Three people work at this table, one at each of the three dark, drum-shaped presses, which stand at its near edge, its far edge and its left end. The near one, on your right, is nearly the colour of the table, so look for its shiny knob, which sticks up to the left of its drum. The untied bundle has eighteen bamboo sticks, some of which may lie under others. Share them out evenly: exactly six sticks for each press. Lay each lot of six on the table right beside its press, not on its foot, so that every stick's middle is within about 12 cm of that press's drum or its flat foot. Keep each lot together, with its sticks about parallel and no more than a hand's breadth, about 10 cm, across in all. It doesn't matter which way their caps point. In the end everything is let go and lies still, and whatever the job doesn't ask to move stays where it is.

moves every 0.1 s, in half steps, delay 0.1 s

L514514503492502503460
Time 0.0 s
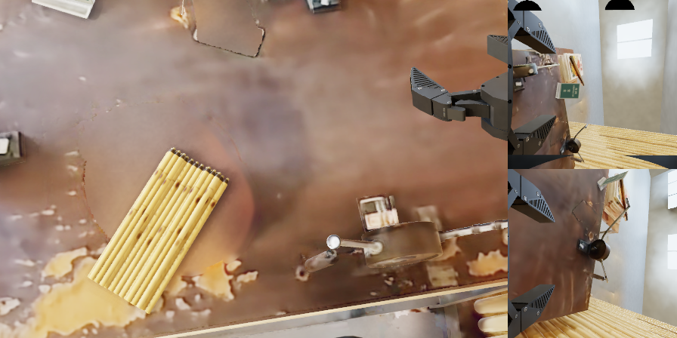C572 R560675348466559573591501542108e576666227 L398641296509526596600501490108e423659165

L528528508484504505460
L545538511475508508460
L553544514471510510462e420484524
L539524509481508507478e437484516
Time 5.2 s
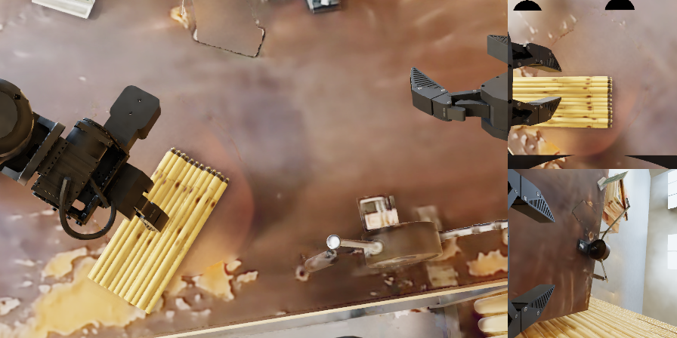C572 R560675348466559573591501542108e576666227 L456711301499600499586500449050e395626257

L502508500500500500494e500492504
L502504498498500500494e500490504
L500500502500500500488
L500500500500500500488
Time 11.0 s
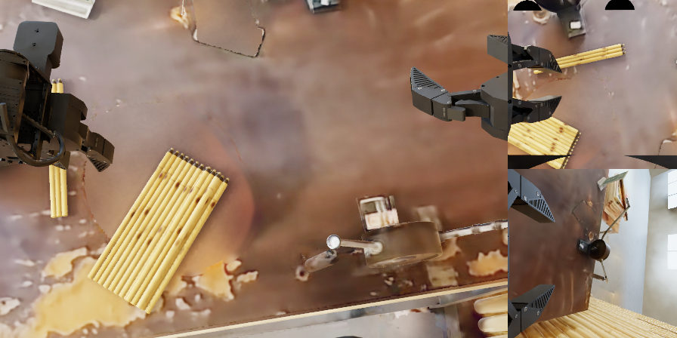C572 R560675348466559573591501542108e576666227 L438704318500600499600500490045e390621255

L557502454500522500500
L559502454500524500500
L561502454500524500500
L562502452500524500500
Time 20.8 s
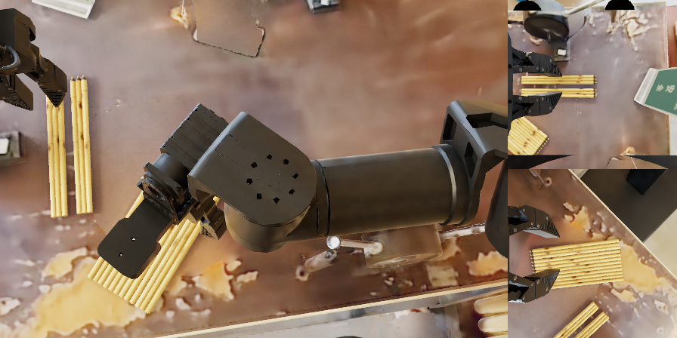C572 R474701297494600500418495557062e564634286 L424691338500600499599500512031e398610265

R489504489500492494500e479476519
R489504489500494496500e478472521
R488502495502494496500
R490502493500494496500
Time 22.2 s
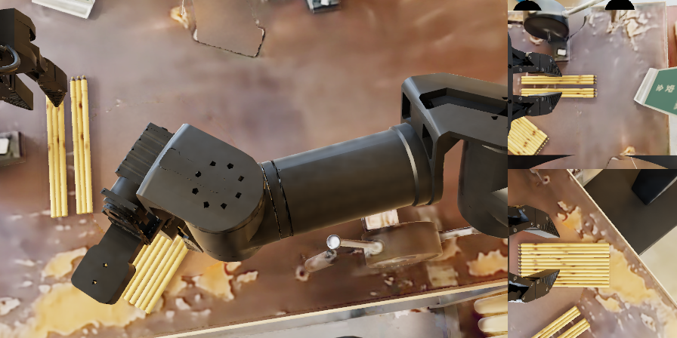C572 R469703293500600500413500549062e555628290 L424691338500600499599500512031e398610265

R504560494
R504558494
R502540496
R502526496
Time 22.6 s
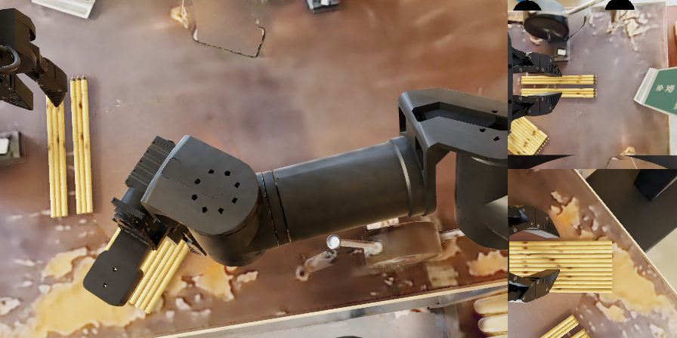C572 R470713293500600500413500549062e555632288 L424691338500600499599500512031e398610265

R500510496
R504506494
R507506492
R509506491
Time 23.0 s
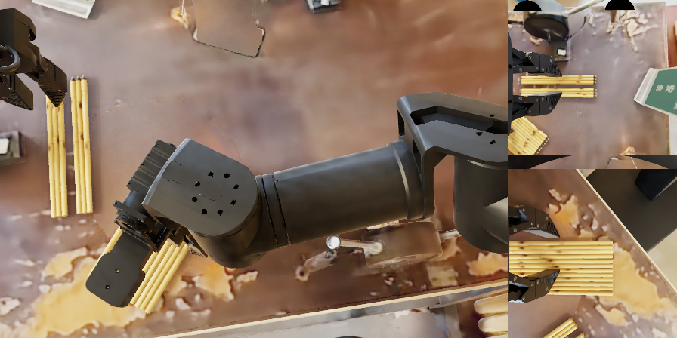C572 R470714293500600500413500549062e555632288 L424691338500600499599500512031e398610265

R517506487
R521506485
R525506484
R525502484
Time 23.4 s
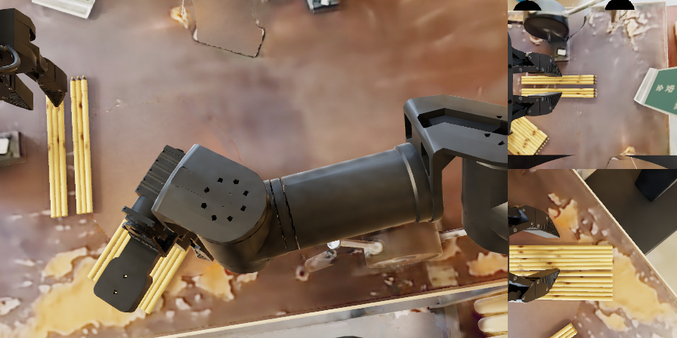C572 R473715292500600500413500549062e558633288 L424691338500600499599500512031e398610265

R517496487
R509490493
R492494503
R481498513
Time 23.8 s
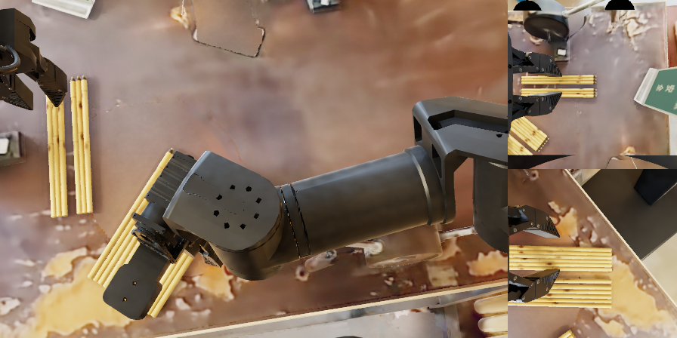C572 R474714290500600500413500549062e559633288 L424691338500600499599500512031e398610265

R485506509
R494510504
R500510498
R500506496
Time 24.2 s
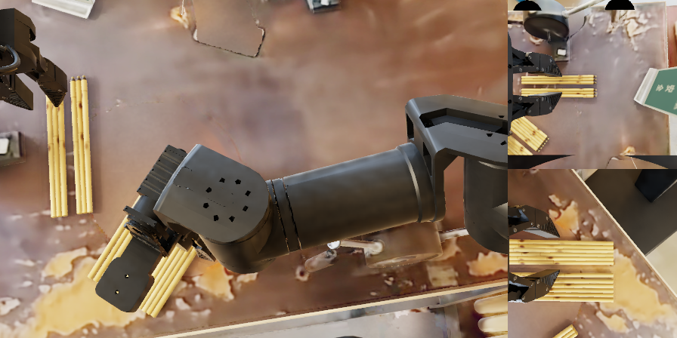C572 R473715292500600500413500550062e558633288 L424691338500600499599500512031e398610265

R500504496500498500494
R500502498500498500494
R500502498500498500488
R500500498500500500488
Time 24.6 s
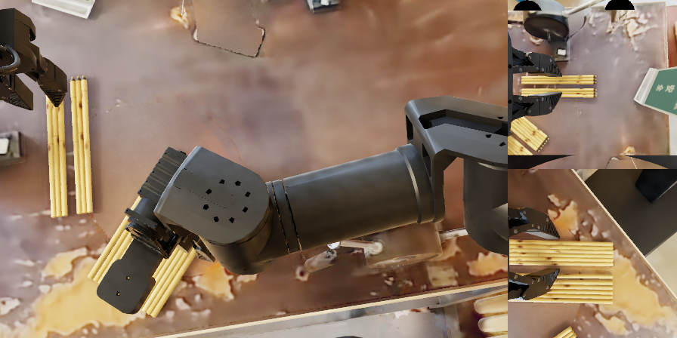C572 R473715292500600500413500549057e558633288 L424691338500600499599500512031e398610265

R500500498500500500488
R500500498500500500488
R500502498500500500488
R500502498500500500488
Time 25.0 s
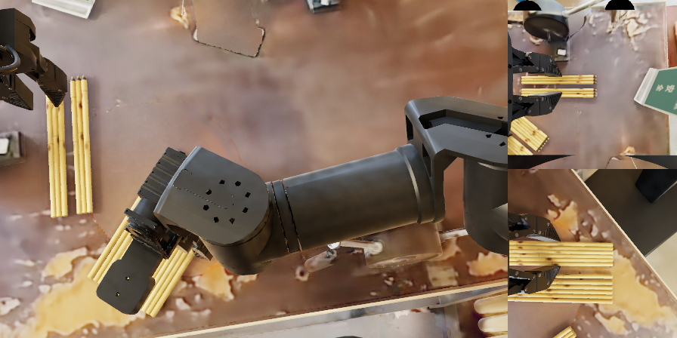C572 R473715292500600500413500549046e558633288 L424691338500600499599500512031e398610265

R500502498500500500494
R500502500500500500494
R500494500500500500494
R500486498500500500504
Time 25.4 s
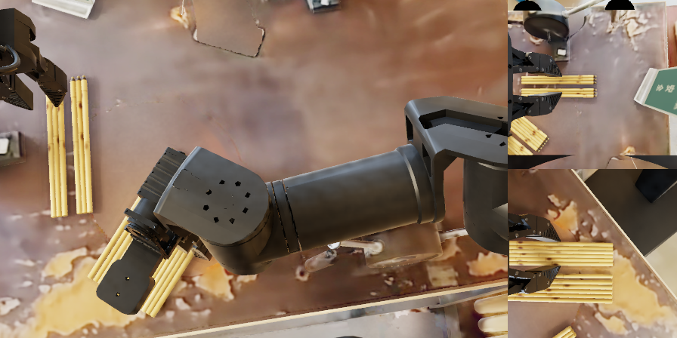C572 R472715292500600500413500549046e558633288 L424691338500600499599500512031e398610265

R500470500
R500458504
R498468506
R498484504
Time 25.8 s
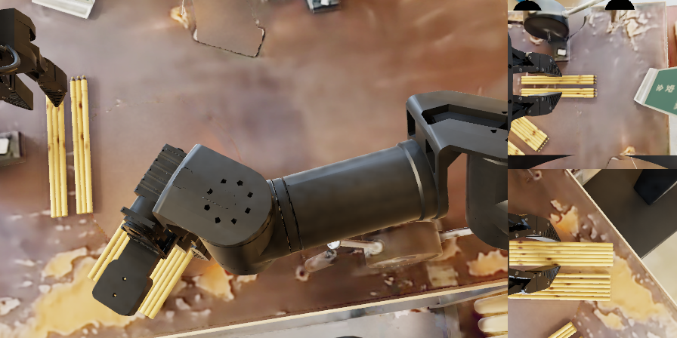C572 R472710291500600500413500549046e558631289 L424691338500600499599500512031e398610265

R502494502
R502496504
R502496504
R500496502
hold
